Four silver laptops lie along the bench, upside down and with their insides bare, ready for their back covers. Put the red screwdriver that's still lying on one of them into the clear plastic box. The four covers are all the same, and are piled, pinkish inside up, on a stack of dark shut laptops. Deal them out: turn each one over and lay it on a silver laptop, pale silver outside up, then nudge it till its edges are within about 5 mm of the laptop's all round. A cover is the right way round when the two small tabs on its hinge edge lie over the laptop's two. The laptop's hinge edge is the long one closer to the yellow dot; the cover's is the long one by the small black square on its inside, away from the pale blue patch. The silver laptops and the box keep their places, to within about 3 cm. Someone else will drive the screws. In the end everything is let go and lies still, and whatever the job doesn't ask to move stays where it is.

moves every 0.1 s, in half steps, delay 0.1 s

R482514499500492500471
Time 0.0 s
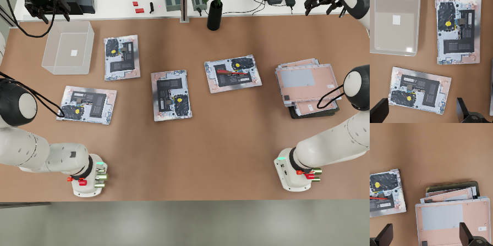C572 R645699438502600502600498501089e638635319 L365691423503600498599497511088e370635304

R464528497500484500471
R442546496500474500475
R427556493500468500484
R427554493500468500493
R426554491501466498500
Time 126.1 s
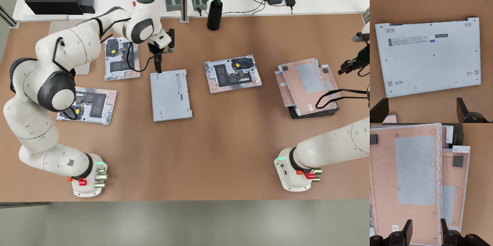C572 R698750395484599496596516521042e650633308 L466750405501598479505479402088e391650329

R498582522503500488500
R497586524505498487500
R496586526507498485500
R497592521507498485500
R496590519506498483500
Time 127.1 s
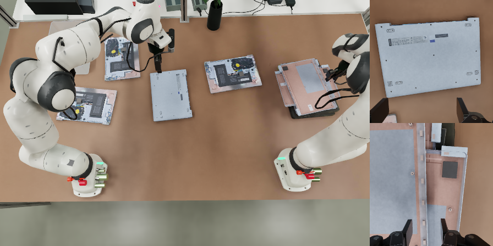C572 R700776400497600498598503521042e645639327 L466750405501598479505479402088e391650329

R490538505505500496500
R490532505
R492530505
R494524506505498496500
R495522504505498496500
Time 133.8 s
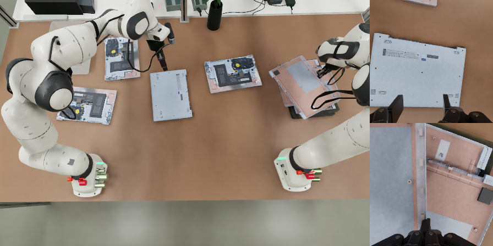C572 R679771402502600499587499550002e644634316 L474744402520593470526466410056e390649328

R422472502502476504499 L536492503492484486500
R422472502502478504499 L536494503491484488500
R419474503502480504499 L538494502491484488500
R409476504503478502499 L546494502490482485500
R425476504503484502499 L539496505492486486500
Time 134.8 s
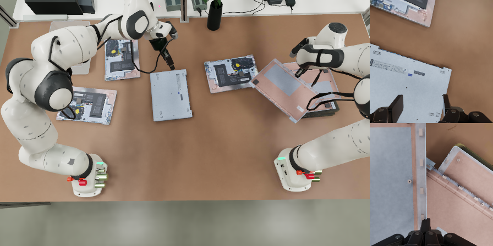C572 R651770403501600499572500569002e641632310 L482741400533588466536455418056e389649329

R421478507503482502499 L547500507488484486500
R410478507503480502499 L553498509488482486500
R426478507503486502499 L545500511489486487500
R423478508503486502499 L547498512489484487500
R420478508503484502499 L549496511488484486500
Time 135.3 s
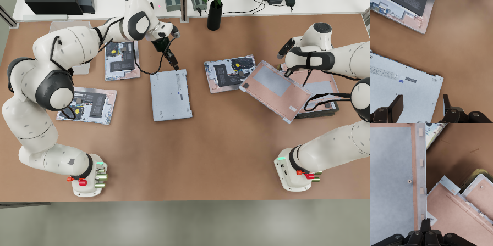C572 R636770403501600500565500576002e639632310 L487741399539585464541449424056e390650329

R409478511503482502499 L554494511486482485500
R426478511503486502499 L547496512489486487500
R420478513503484502499 L547496514488486486500
R417476518502484501499 L552494515488484486500
R406476521502482501499 L556492515486482485500
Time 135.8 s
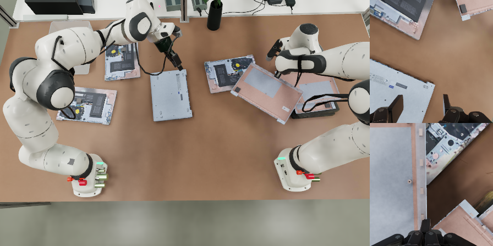C572 R623770402501600500557499582002e636632310 L492740397545581462544444430056e390651330

R423478519502486501499 L548494517488486486500
R420484517500484500499 L549494515488486486500
R417486518499484502499 L552492517486484485500
R404486520499480502499 L557490518484482484500
R421486518499486502499 L549490520488486486500
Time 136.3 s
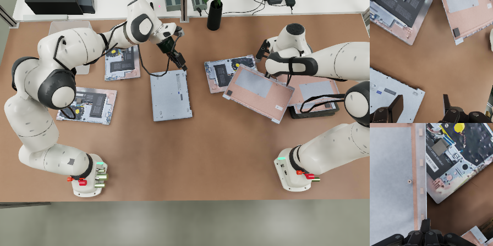C572 R607769403501600502547497588002e633633311 L498739396551576460546437438056e391652331

R416486520497482501499 L549490520488486486500
R413486518497480501499 L550488521486484485500
R401486518497478501499 L556486520484482484500
R419486514496482502499 L549490520488486486500
R416486515496478502499 L546490521487486487500
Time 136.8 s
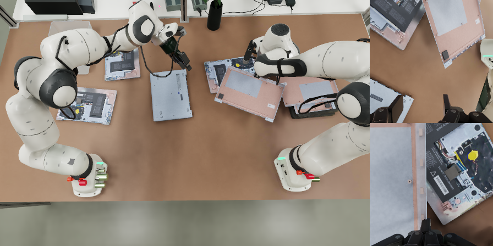C572 R594769404501600504538496592002e629634313 L502739395556572459548431445056e391653332

R419484514495476501499 L546488521487486487500
R418482516496472500499 L545488522486486485500
R422482514496474500499 L545488522488486486500
R431484514495472501499 L540490522489488487500
R443484513495474501499 L538488523490488489500
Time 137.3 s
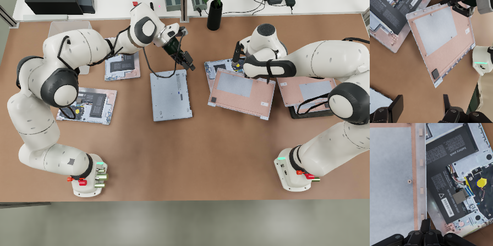C572 R581769405501600504526496596002e624636316 L507738395561568458548427452056e392654333

R452484513495476501499 L535488523490490489500
R461482511495478501499 L532488524493490489500
R463482511496480502499 L530490525493492489500
R465480507496482502499 L530490525493492489500
R468480507496480502499 L532490524491490488500
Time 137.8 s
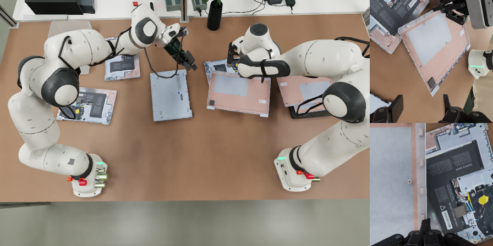C572 R574769406501600504515496599002e621637318 L509737394563565458549425456056e392654334

R470480508496476502499 L537488524489488487500
R474482508495478501499 L538488523489490487500
R479482508495484501499 L531488523492492490500
R481482508495488501499 L527490525493492491500
R484482507496492502499 L524490526495492490500
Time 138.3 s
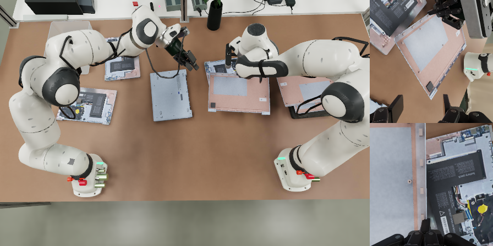C572 R572769406501600504506496600002e620637318 L511737394565563457548422460056e392655335

R485482505496492502499 L522490525496494491500
R485480505496494502499 L522490525496494491500
R485480505496494502499 L521492524496494491500
R485480505496494502499 L521492524496494491500
R485480505496494502499 L521492524496494491500
R485480505496494502499 L521492524496494491500
R487480506496494502499 L521492524496494491500
R487480506496494502499 L517494522497496493500
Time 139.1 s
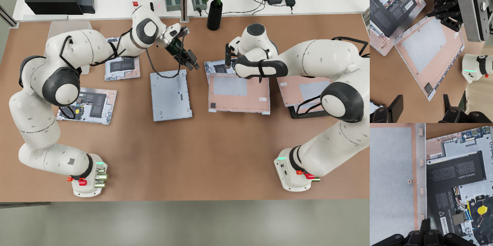C572 R572769406501600504505496600002e620637318 L512736395567561458548421461056e392655335

R488482504 L513496517
R492486502 L508498510
R492488502 L507496504
R493488500 L503496502
R493488500 L502496501
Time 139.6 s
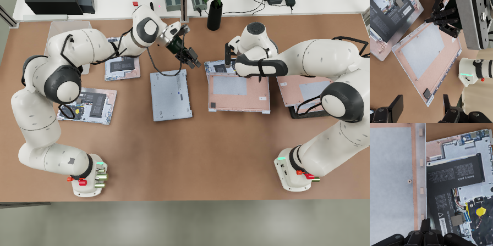C572 R571768407500600504504496600002e620637318 L514736397569559458546419463056e392657337

R493488500
R493488500
R493488500
R493488503
R496492502
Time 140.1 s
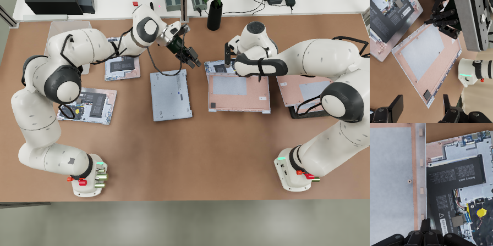C572 R570767406500600503503497600002e620637318 L514736397569559458546419463056e392657337

R501496503
hold
hold
hold
hold
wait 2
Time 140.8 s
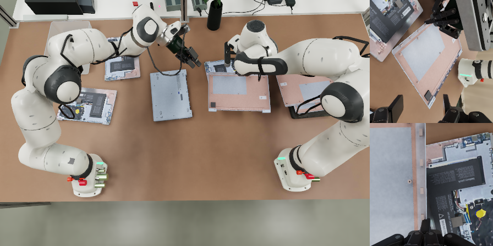C572 R570767407500600502503498600002e620637318 L514736397569559458546419463056e392657337

hold
hold
L507522509495500492500
L513544517490500485500
L522568529484500476500
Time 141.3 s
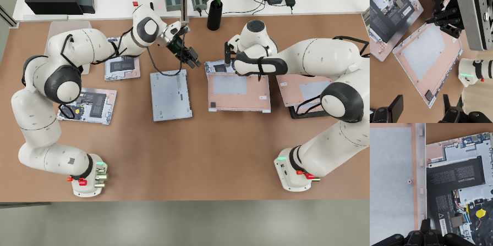C572 R570767407500600502503498600002e620637318 L514737397569559458546419463056e392659339

L527580540480498467500
L527566537482498468500
L529564541482500464500
L532560540481500461500
L531548537483500462500
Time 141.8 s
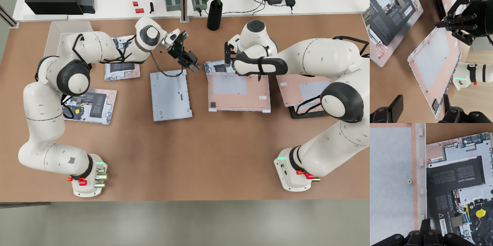C572 R570767407500600502503498600002e620637318 L516752402576545453537411474056e393672349

L536554538478498459500
L539558540476498455500
L550552533474498450500
L559550526473496449500
L564534513479496457500
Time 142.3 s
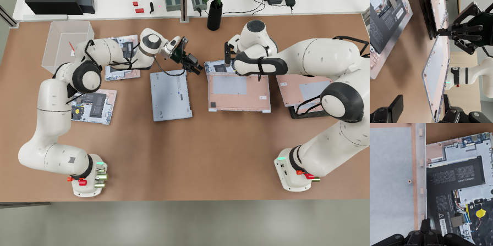C572 R570767407500600502503498600002e620637318 L521763406582522448518402488056e394694358

L566520502487496467500
L562502498494496475500
L555488493499498483500
L545482495503498488500
L536482494503498490500
